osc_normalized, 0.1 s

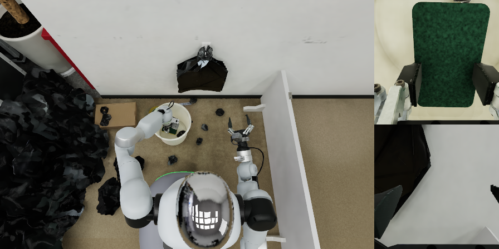R 464 -232 468, 97 14 20, -1 -79 61, 100. L 515 178 61, 2 -1 -100, -97 25 -2, 54. Camera 36 40 1557, 33 0 -95, 1 -100 0

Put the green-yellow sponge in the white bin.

[0.000, 0.000, 0.000, 0.000, 0.000, 0.000, -1.00, 0.002, 0.003, -0.022, 0.000, 0.000, 0.000, 0.07]
